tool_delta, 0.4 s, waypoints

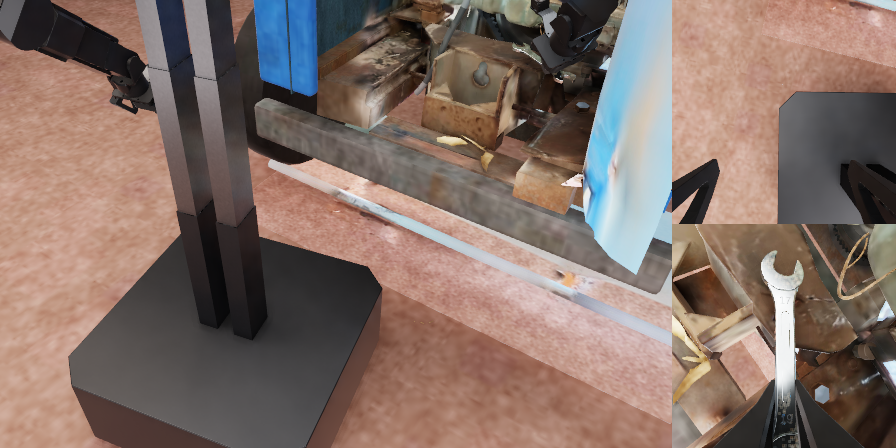R 417 533 1115, 3 80 60, 90 -28 33, 15. L -438 739 1293, 14 92 36, 93 0 -37, 99. Base. Camera 561, 0 64 77, 100 0 0

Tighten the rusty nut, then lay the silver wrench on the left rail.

R493505482487491514485 L500500500 B500500502
